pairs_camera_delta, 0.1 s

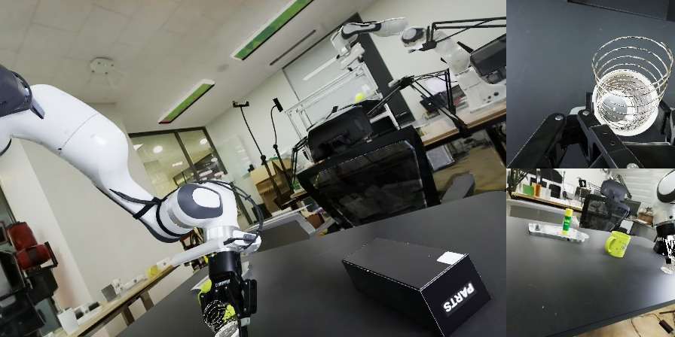R -42 335 490, 15 82 -55, -81 43 41, 55. Camera 309, -45 -89 4

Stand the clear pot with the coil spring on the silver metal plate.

position x=-2 y=+0 z=+2 rotation rx=+0.0 ry=+0.2 rz=-0.1 grip=-40
